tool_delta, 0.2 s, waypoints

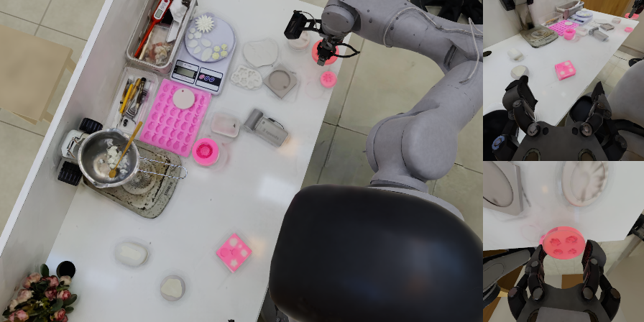R 242 1168 531, 1 100 -1, 42 1 91, 77. L 29 1098 -163, -37 27 89, 92 0 39, 108. Camera 1235, 0 98 18, 100 0 0

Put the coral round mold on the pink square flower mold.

R505442479504500492489 L501505511500500500499
